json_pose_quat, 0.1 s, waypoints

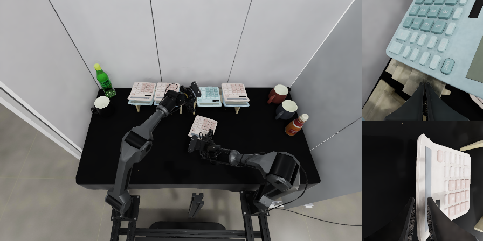R 284 -77 65, 64 12 -76, 75 -29 60, 13. L 492 -35 132, 50 -44 -75, -85 -40 -33, 0. Camera -128 41 985, 50 -1 -87, -3 -100 -1
{"right": {"position": [0.284, -0.077, 0.065], "rotation": [0.161, 0.740, 0.574, 0.310], "gripper": 0.013}, "left": {"position": [0.492, -0.035, 0.132], "rotation": [0.035, 0.760, -0.546, 0.352], "gripper": 0.000}}

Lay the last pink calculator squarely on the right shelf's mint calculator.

{"right": {"position": [0.285, -0.078, 0.071], "rotation": [0.169, 0.739, 0.572, 0.313], "gripper": 0.000}, "left": {"position": [0.491, -0.032, 0.124], "rotation": [0.035, 0.765, -0.549, 0.334]}}
